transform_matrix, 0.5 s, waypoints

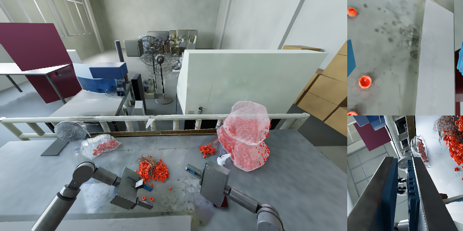R 347 -75 193, 62 76 -21, -44 11 -89, 7. L 260 108 97, -10 -74 -66, -93 -17 33, 74. Base. Camera 55 -1 727, 80 0 -61, 1 -100 0
right matrix: 0.652 -0.443 0.616 0.347 -0.642 0.110 0.759 -0.075 -0.404 -0.890 -0.212 0.193; gripper: 0.007
left matrix: 0.358 -0.928 -0.104 0.260 -0.648 -0.167 -0.743 0.108 0.672 0.333 -0.661 0.097; gripper: 0.074
base: 0.000 0.000 0.000

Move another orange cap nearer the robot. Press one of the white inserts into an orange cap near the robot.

right matrix: 0.570 -0.455 0.685 0.354 -0.576 0.373 0.727 -0.100 -0.586 -0.809 -0.050 0.240; gripper: 0.002
left matrix: 0.358 -0.928 -0.103 0.260 -0.648 -0.167 -0.743 0.108 0.673 0.333 -0.661 0.097
